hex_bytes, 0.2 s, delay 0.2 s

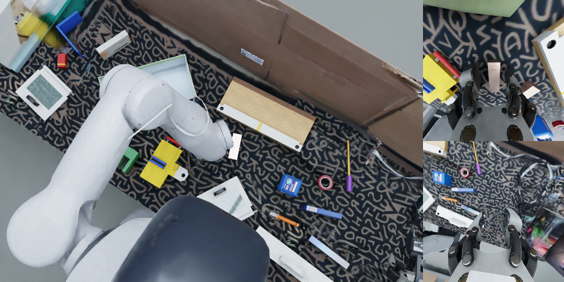R 467 1036 -122, 12 85 51, 98 0 -21, 41. L -25 1256 232, -10 97 23, 92 0 39, 51. Camera 1272, 0 99 17, 100 0 0

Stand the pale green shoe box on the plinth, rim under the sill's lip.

800800800800800800ABC80180E6B480080080090F
